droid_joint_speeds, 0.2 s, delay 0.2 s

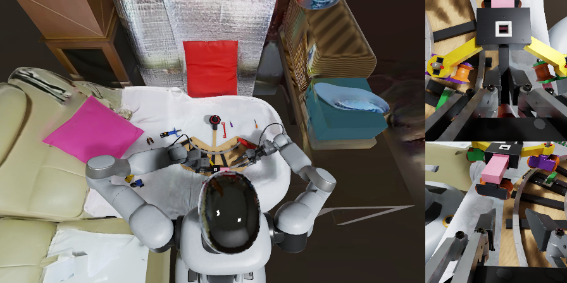R joints -17 50 -37 54 35 25 -80, 429 -118 147, -24 84 -48, 96 27 -1, 39. L joints -17 -42 83 -103 -44 23 29, 387 60 157, 0 -50 -87, -100 0 0, 12. Camera -80 34 1396, 47 -1 -88, -2 -100 -1

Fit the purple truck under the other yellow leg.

[0.00, 0.00, 0.00, 0.00, 0.00, 0.00, 0.00, 0.59, 0.30, 0.14, -0.23, -0.23, -0.53, 0.31, -0.84, 1.00]
